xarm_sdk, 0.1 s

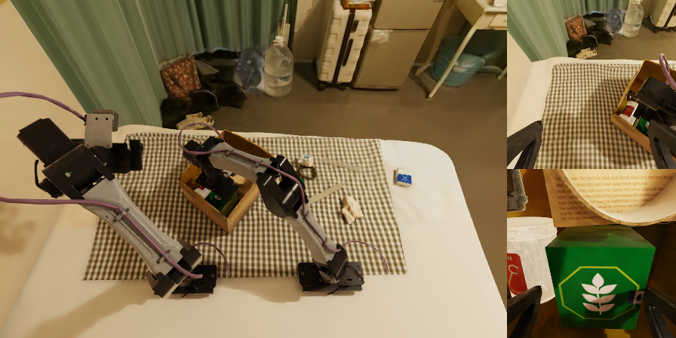R 272 130 95, 1 1 -100, -58 -82 -1, 88. L 208 319 441, 81 3 -59, 0 -100 -6, 90. Camera -195 -4 935, 56 1 -83, -1 -100 -2
right.set_servo_cartesian([271.7, 130.4, 94.9, -179.2, 0.1, -35.4])
right.set_gripper_position(836)
left.set_servo_cartesian([207.5, 318.6, 440.7, -174.0, -53.9, -5.1])
left.set_gripper_position(850)

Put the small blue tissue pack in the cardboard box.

right.set_servo_cartesian([269.0, 125.0, 157.5, -176.3, -0.3, -35.4])
right.set_gripper_position(850)
left.set_servo_cartesian([207.3, 318.5, 440.7, -173.9, -53.9, -5.2])
